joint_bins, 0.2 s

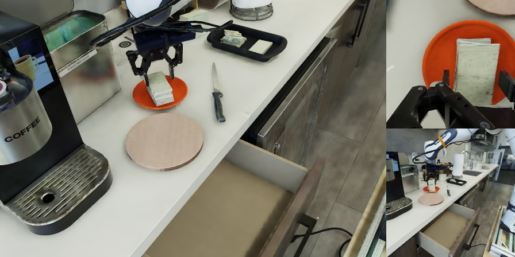R joints 5 29 0 -97 -1 126 36, 665 55 259, -3 -1 -100, 52 86 -2, 66. Camera 108 590 790, 47 -56 -68, -79 -61 -5

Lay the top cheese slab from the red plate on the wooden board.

128 128 128 128 128 128 128 191
